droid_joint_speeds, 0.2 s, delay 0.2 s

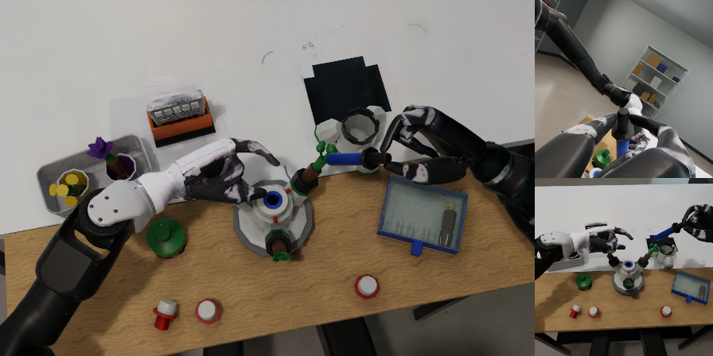R joints -45 -49 35 2 54 -22 18, 431 -118 338, -29 95 10, 82 20 54, 13, tips 1 97 166, 0 134 177, -12 94 122, -29 102 125, -46 105 121. L joints -56 37 -43 8 -58 21 -23, 460 23 247, -50 -86 -2, 86 -50 -7, 38, tips -3 102 158, -3 163 162, 11 110 106, 31 106 108, 49 108 108. Camera 181 63 1005, 34 -5 -94, -15 -99 0

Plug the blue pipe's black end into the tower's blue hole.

[0.09, 0.15, -0.20, 0.04, -0.08, 0.02, 0.18, 1.00, 0.000, 0.000, 0.000, 0.000, 0.000, 0.000, 0.000, 0.000, 0.000, 0.000, 0.000, 0.000, 0.000, 0.000, 0.000, -0.16, -0.02, -0.33, 0.09, -0.23, -0.15, 0.10, 0.59, 0.000, 0.000, 0.000, 0.000, 0.000, 0.000, 0.000, 0.000, 0.000, 0.000, 0.000, 0.000, 0.000, 0.000, 0.000]
